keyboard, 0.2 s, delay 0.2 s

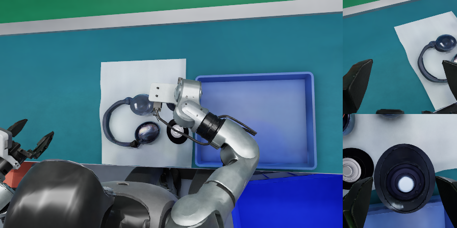R -135 779 111, -31 95 3, 17 2 99, 68. L -477 623 25, 33 60 73, 92 -3 -39, 82. Camera 850, -20 98 9, 98 20 0

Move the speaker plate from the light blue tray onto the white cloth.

R> f16 e1 l1 x16
